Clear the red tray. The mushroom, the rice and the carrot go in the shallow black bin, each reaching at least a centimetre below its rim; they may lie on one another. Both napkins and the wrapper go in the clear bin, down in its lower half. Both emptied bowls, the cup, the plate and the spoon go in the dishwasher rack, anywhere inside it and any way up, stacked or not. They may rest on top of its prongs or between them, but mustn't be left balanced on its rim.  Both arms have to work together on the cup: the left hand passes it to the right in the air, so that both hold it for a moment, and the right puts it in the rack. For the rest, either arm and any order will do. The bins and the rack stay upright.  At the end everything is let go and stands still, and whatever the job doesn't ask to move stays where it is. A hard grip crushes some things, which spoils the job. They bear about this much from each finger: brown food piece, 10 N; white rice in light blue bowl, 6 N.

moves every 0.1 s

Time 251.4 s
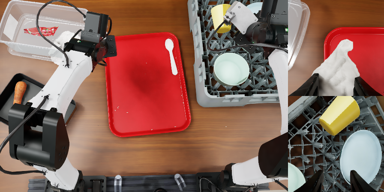C572 R578663357507580560564451559032 L467688358504584555600492506038

R475526496500511510500 L471479515507508501500
R481523497499509508500 L478480512507507501500
R483523497498510509500 L480481514507508501500
R481524497499511510500 L479482517507509502500
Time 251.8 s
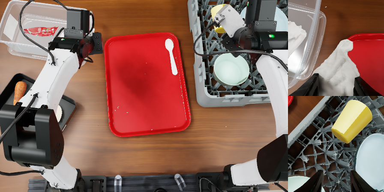C572 R570667356504580560572456554032 L456687361502583556600495504038

R475527496499511511500 L472483520507508502500
R482523496498509508500 L480482519506507502500
R483523497498510508500 L481481520507508502500
R481524498499511509500 L478480522508508502500
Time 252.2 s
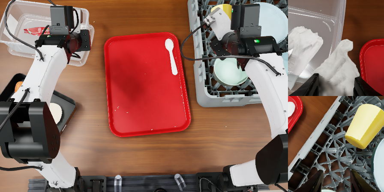C572 R562672355502580560579462548032 L445688364501582557600498502038

R475528496498511510500 L470481524508508503500
R482525496498509508500 L478481520507507502500
R483525496498510508500 L480480520507508503500
R481527496497511509500 L478479523508508503500
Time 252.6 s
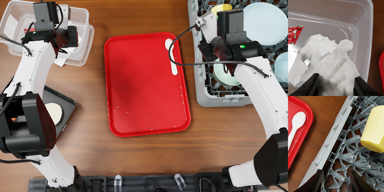C572 R554676354499580561585469542032 L434688369499581559600501500038

R476531495497512510500 L471480525508508504500
R483527497497510508500 L478482519507507503500
R484531496496510508500 L479482519507508503500
R482534497496511508500 L477480522508508504500
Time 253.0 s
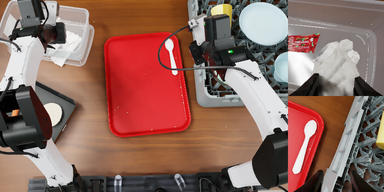C572 R547678353496578562591477535032 L424688373497580560600505498038

R476540495495511509500 L469480525508508505500
R484538496494509507500 L478481519507507504500
R486541495493510507500 L479482519507507504500
R484541496493511507500 L477481521507507504500
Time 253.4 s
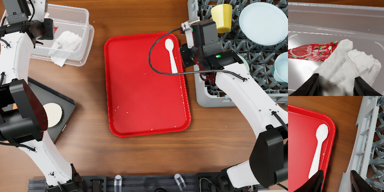C572 R539683353493578562595486528032 L413688378495578562600509497038

R479543495493511508500 L472481523507507505500
R484540495493509506500 L477482517506506504500
R492540496494509505500 L482482515505507504500
R497538497495508503500 L488481516506507503500
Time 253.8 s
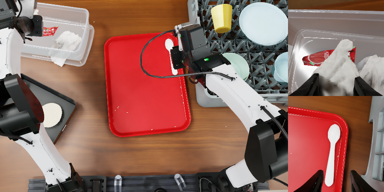C572 R533688352490578562598495521032 L403688382492577563599513495038

R498540496494507502500 L488480517506507503500
R499539495494505501500 L489482514506506503500
R500536496494504501500 L491482512506506503500
R501534495494504501500 L495482511506506502500
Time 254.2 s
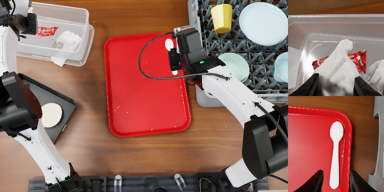C572 R531692352490578561598499517032 L398688384491576564599516494038

R500533496495503500500 L496481512506505502500
R500533495495503500500 L496481512506505502500
R500533495494503500500 L496481511505505502500
R501532494494503500500 L496481511505505501500
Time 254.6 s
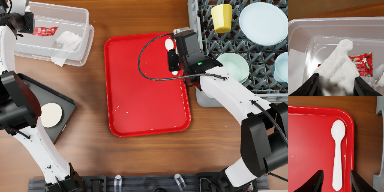C572 R530694352490578561599501515032 L395688385491576565598518493038

R501530495495502499500 L498482509505504501500
R501528495495501499500 L502482508505504501500
R502527495495501498500 L504482507505504500500
R503526495495501498500 L504482507505504500500
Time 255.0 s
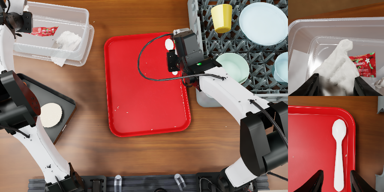C572 R530695352490578561599502514032 L394688386490576565598518493038

R503526495495501498500 L504482508505504500500
R503526495495501498500 L504482508505504500500
R503526495495501498500 L504482507505504500500
R503526495495501498500 L505482507505504500500
R503526495495500498500 L505482507505504500500
R503526495495500498500 L505482507505504500500
R503522495495500498500 L505483507505504500500
R502515497497500498500 L504482507505504500500
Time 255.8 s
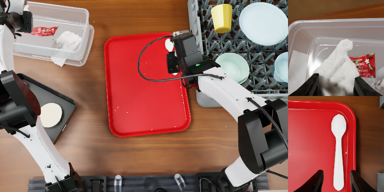C572 R530698352490579560599502514032 L394688386491575565598518493038

R502514498497500499500 L504483506504504501500
R502514498497500499500 L503483506504503501500
R502514498497500499500 L503485505504503501500
R502514498497500499500 L503486505504503500500
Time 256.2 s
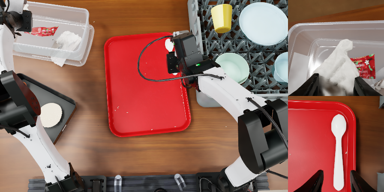C572 R530698352490580560599502514032 L394687386491575566598518492038

R502514498497500499500 L504487505503503500500
R502512498 L503486505503503500500
R502508498 L503487505503503500500
R501504499 L503488505503503500500
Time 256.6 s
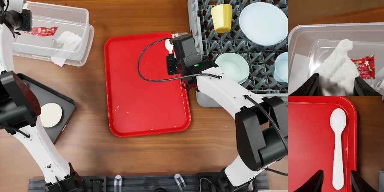C572 R531701351491581558599501514032 L394686386491574566598518492038

L503490504503503500500
L503490504503502500500
L503490504503502500500
L503490504503502500500
L503490504503502500500
L503490504503502500500
L503490504503502500500
L502491503503502501500
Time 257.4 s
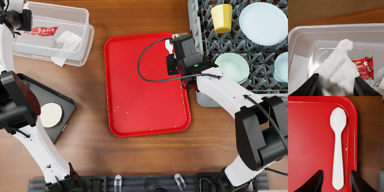C572 R531702351491581558599501514032 L395686387492574567598518491038

L501491503
L501492502
L501493501
L501493501
R500510512 L502507502498501499500
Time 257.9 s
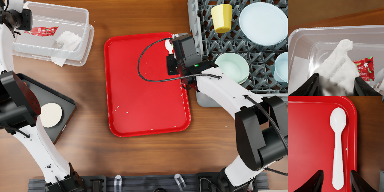C572 R530702351491581558599501514032 L395686387493574567598518491038

R500519523 L502521503495501498500
R500525530500499499500 L502532504493501498500
R499519534 L503543503491501497500
R497511534505498501500 L503542502492501497500
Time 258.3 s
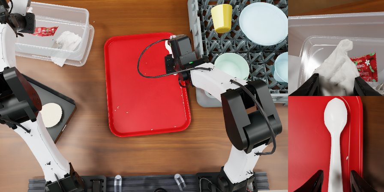C572 R531713356492583555599500513032 L395694388494578563598516490038

R496508530504498501500 L502535502494500498500
R497505524503499500500 L503523502496500499500
R498500518504499500500 L502517502497500499500
R500499513503499500500 L501513502497500499500
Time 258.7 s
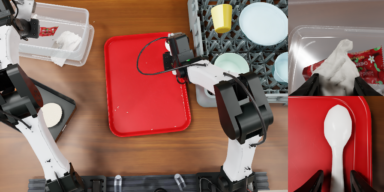C572 R529718362491582557599501514032 L395705388496581558599512489038

R501501508 L502513501496500499500
R502503507 L503514501496500499500
R502505506 L502512501497500500500
R503506504 L502511500497500500500
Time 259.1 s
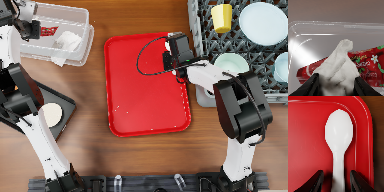C572 R529718363490581558599501515032 L395708388497583556599511488038

R504508503 L502510500497500500500
R504510502 L501510500497500500500
R504510501 L501509500497500500500
R505510499 L501507499
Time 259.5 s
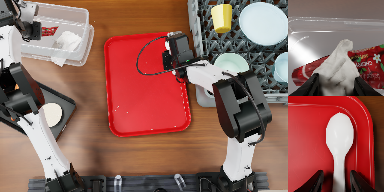C572 R529718364490580560599502515032 L395711388498584554599510488038

R505510499 L501504500
R505510499 L502502500
R505510499 L502502500
R505510499 L502503499
R505510499 L501503499
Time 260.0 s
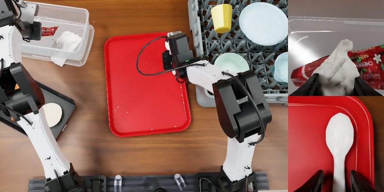C572 R529718364490580560599501515032 L395711388498584554599510488038

R505510499 L502503499
R505510499 L502503499
R505510499 L502503499
R505510499 L501503499
R505510499 L502503499
R505510499 L502503499
R505510499 L502503499
R505510499 L502503499
R505510498 L502503499
R505510499 L502503499
R505510499 L501503499
R505510499 L501502499
R505510498 L500502500
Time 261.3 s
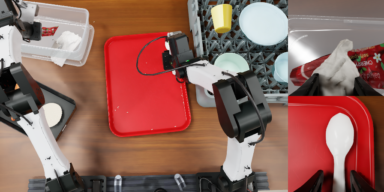C572 R529718364490579560599501515032 L395712388498585553599510488038

R505510499
R505510499
R505510498
R505510499
R505510499
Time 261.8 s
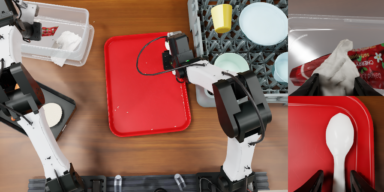C572 R529718364490579560599501515032 L394712388498585553599510488038

R505510499
R505510498
R505510499
R505510498
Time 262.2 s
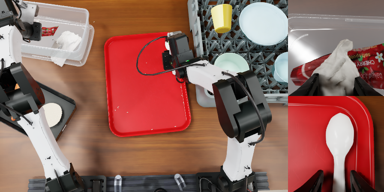C572 R529718364490579560599501515032 L394712388497585553599510488038

R505510498498501499469 L502500500500500500524
R505510498498501499469 L502500500500500500524
R503509497497500499489 L502500500500500500513
R503509497497500499489
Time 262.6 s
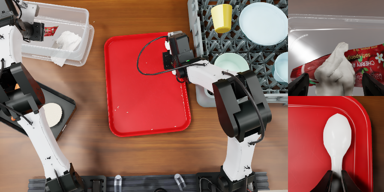C572 R529718364490579560599501515013 L394712388497585552599510488061

R503509497497500499489
R503509497497500499490
R503509497497500499490
R503509497497500499490
R503509497497500499490
R503509497
R503509497
R503509497497500499490
R503509497
R503509497
R503509497
R503509497
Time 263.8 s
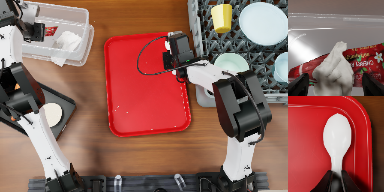C572 R529718364490579560599501515013 L395713388497585552599510488061

R503509497 L500498500
R503509497 L500498500
R503509497 L500498501
R503509497 L499497501
R503509497 L499497501
R503509497 L499497501
R503509497 L499497501
R503509497 L500497501
R503509497 L499497501
R503509497 L499497501
R503509497 L499497501
R503509497 L499497501
R503509497 L500497501
R503509497 L499497501
R503509497 L499497501
R502497500500500500490 L499489502504500501500
R501484503503500501490 L499481503507500502500
R500470505506500502490 L499476501506500502500
R499455507509500503490 L499466502507500502500
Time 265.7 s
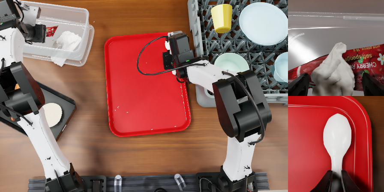C572 R529718364490579560599501515013 L395714388497584554599511488061

R498444509511500504490 L498462504507500502500
R498432510514500505490 L498462504507500502500
R498427510515500506490 L498463503506500502500
R499429508515500505490 L498464503506500502500
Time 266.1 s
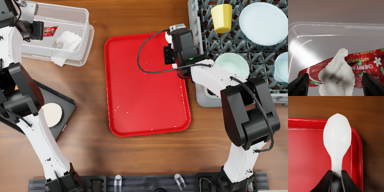C572 R528705366487573567599504515013 L395708389496582557598513489061

R500431505513500505490 L499462503507500502500
R501431503512501504490 L499461503507500502500
R501432503511501504490 L499461502507500502500
R503427505510502503490 L499462502506500502500
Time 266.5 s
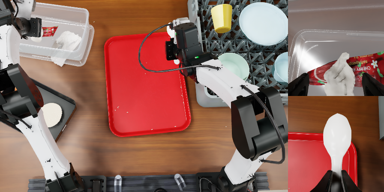C572 R529694365486570570599505515013 L394703389494580560598515489061

R504421508509503503490 L499464502506500502500
R502428511511502504490 L499469502505500502500
R504426512512503504490 L499468501506500502500
R518439510508504503490 L499465501506500502500
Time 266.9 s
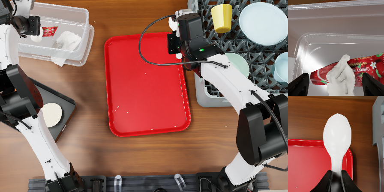C572 R530685366487570570599505514013 L394700390494579561598516489061

R532444512507505502490 L499461501507500502500
R541445515507506502490 L499461501507500502500
R530449512508503502490 L500466501506500502500
R527452511508502502490 L500468500505500502500
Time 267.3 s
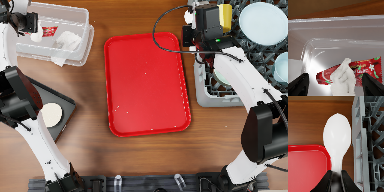C572 R542681369492572569600504506013 L394695390493577564598517490061

R529458510507501501490 L500468500505500502500
R538459512506502501490 L500466500506500502500
R530460511507501500490 L500466500506500502500
R528465511507500500490 L500465500506500502500
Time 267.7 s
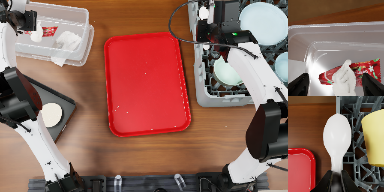C572 R554679372495573568600505502013 L394691390492575565598518490061

R529471511505500499490 L500466499506500502500
R537474512504501499490 L500465499506500502500
R529476512504501499490 L500468499505501502500
R529481511503500499490 L500467499506500502500
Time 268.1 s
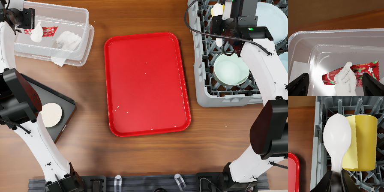C572 R565677373498574568600504499013 L394688390492574567598519491061

R530484511502500499490 L501466499506500502500
R538484513503501499490 L501463498506500502500
R530482512504501498490 L501466499506500502500
R529482512503500498490 L501467498506500502500
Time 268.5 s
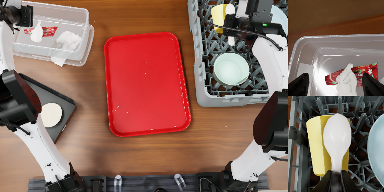C572 R577680375501576565600504495013 L394684390491572569598520491061

R530482512502500498490 L501468498505501502500
R538483514502501498490 L501466498506501502500
R531482512503501498490 L501468498506500502500
R530482512503500498490 L501466498506500502500
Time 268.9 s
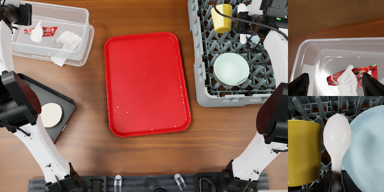C572 R588681378503578562600503492013 L394681390490571570597521492061

R531482512503500498490 L501464497506500502500
R537483514503501498490 L501465497506500502500
R532483511503501498490 L501467497505500502500
R527483510503500497490 L501468497504501501500
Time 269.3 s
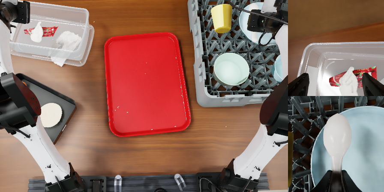C572 R600683380506580560599502488013 L394677390490569571597522492061

R521481510504499497490 L502470497504500501500
R520480511504499498490 L501466499505500502500
R518481509503499498490 L500465500505500502500
R515481508504499498490 L500464500506501502500
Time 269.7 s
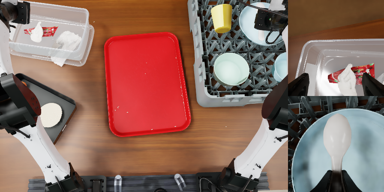C572 R607684382506581559599501488013 L394676389490570570597521492061

R512481508504499498490 L500465501506500502500
R510480507504499498490 L501468500505500502500
R510480507504500498490 L500467500505500502500
R510480506504500498490 L500468501505500502500
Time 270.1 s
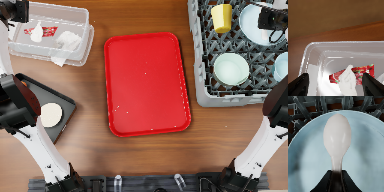C572 R609684382507581558599501487013 L394674389490570571597522492061

R510480507504500498490 L500469501505500502500
R508480506504500498490 L500472501505500502500
R506480505504499498490 L501475500504501501500
R503480505504499498490 L501477500504500501500
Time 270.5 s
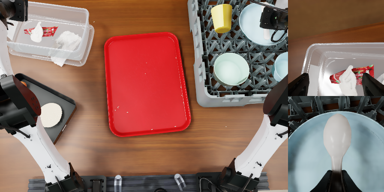C572 R611685383508581558599500487013 L394673389490570571597522492061

R503480505504499498490 L500476501505500502500
R502480505504499498490 L500477501505500502500
R502480504504499498490 L500478500504501502500
R502479504505499498490 L501478500504500501500
R502480504505499498490 L501478500504500501500
R502480504504499498490 L501478500504500501500
R502480504504499499490 L500478500504501502500
R502480504505499499490 L500478500504501502500
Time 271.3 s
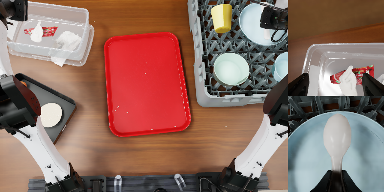C572 R611685383507581558599500487013 L394672389490570571597522492061

R502479505505500499490 L500478500504500501500
R502480504505500498490 L501478500504500501500
R502480505504500498490 L501478500504500501500
R502480504504500498490 L500478500504501502500
R502479505505500498490 L501478500504501502500
R502480505505500498490 L500478500504500501500
R502480504505500498490 L500478500504500501500
R502480504504500498490 L501478500504500501500
R502480504504500498490 L501478500504501502500
R502480505505500498490 L501478500504501502500
R502480505505500498490 L500478500504500501500
R502480504504500498490 L500478500504500501500
R502480504504500498490 L501478500504500501500
R502480505505500498490 L500478500504500502500
R502480505505500498490 L500478500504501502500
R502491504504500498490 L500478500504501502500
R502500504503500499490 L501478500504500501500
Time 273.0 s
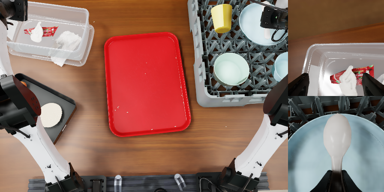C572 R612684384508580559599500487013 L394672389490570571597522492061

R501508502 L500478500504500501500
R501508500 L500478500504500501500
R501508500 L501478500504501502500
R501506501500500500490 L501478500504501502500
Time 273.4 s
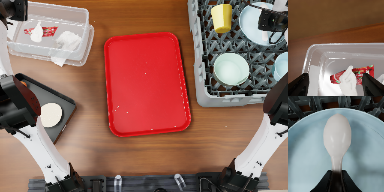C572 R612689384507581558599500487013 L394672389490570571597522492061

R501505501 L500478500504500501500
R501504501 L501478500504500501500
R501502501 L500478500504500501500
R501501501 L500478500504501502500
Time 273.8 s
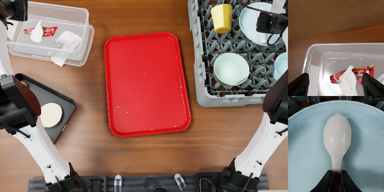C572 R612693384507581558599500487013 L394672389490570571597522492061

R501502500 L500478500504501502500
R500502500 L501478500504500501500
L501478500504500501500
R501496501 L500478500504500501500
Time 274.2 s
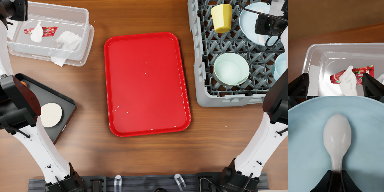C572 R612695384507582558599500487013 L394672389490570571597522492061

R501494501 L500478500504501502500
R501494501 L501478500504501502500
R501494501 L501478500504500501500
R501494501 L500478500504500501500
R501494501 L500478500504500501500
R501494501 L500478500504501502500
R501494501 L500478500504501502500
R501495501 L501478500504500501500
R501495501 L500478500504500501500
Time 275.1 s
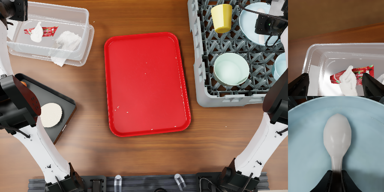C572 R612695384507581558599500487013 L394672389490570571597522492061

R501495500 L500478500504500501500
R500495500 L501478500504501502500
R500495500 L500478500504501502500
R501494500 L500478500504500501500
R500494500 L501478500504500501500
R500494500 L501478500504500501500
R500494500 L500478500504501502500
R500494500 L500478500504501502500
R500494500 L501478500504500501500
R501494500 L500478500504500501500
R500494500 L501478500504500501500
R500494500 L501478500504501502500
R500495500 L501478500504501502500
R501494500 L501478500504500501500
R500495500500500500523 L500478500504500501500
